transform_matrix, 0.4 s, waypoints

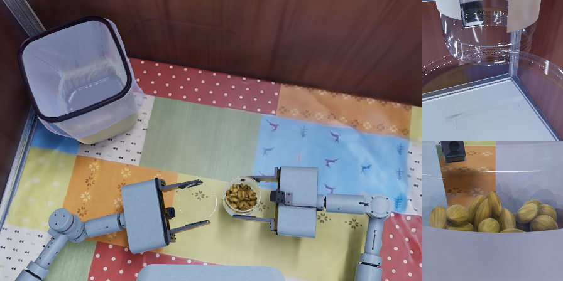R 381 -67 128, 8 97 -25, 100 -8 0, 84. L 363 28 157, 21 -95 22, 98 22 -1, 85. Camera 202 -1 1206, 28 1 -96, 2 -100 0
right matrix: 0.021 0.997 0.079 0.381 0.244 -0.082 0.966 -0.067 0.969 -0.001 -0.245 0.128; gripper: 0.084
left matrix: 0.041 0.976 0.212 0.363 -0.215 0.215 -0.953 0.028 -0.976 -0.006 0.219 0.157; gripper: 0.085

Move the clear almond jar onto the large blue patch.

right gripper: 0.078
left matrix: 0.041 0.976 0.212 0.363 -0.215 0.215 -0.953 0.021 -0.976 -0.006 0.219 0.184; gripper: 0.081
